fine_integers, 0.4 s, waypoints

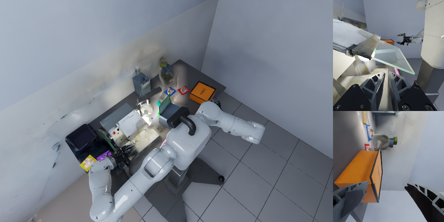R 109 -536 148, 93 -36 -1, 1 0 100, 78. L 255 186 208, -3 -97 -25, -100 3 -1, 7. Camera -181 348 1260, 38 -41 -83, -72 -69 1
10934,-53589,14763,13639,9405,9344,7800,25507,18566,20837,13633,-14222,10675,684

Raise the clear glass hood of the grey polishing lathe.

10929,-53579,14752,13636,9405,9336,7837,23761,16768,25289,13727,-13766,10287,648
